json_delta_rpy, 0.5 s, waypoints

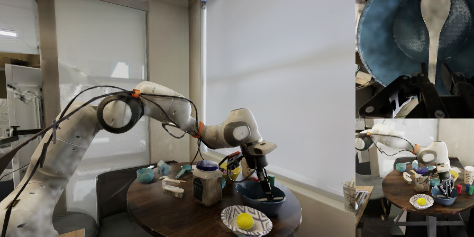R 751 -155 57, 23 -24 -94, 75 66 1, 27. Camera 154 -576 390, 44 90 -6, 90 -44 0

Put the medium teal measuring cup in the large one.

{"arm": {"position": {"x": -4.1, "y": 40.3, "z": 54.9}, "rotation": {"roll": -1.0, "pitch": 0.5, "yaw": 1.5}, "grip": 0.42}}
